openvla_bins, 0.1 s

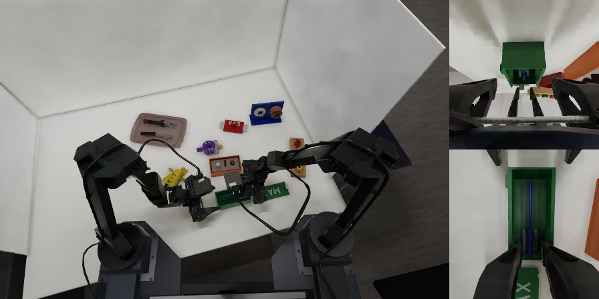R 71 149 924, -32 52 79, -25 -85 46, 20. L -36 171 905, 74 13 66, -24 -86 44, 67. Camera 942, -1 -47 -88

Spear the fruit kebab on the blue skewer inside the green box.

128 129 130 128 128 128 76 128 128 128 128 128 128 255
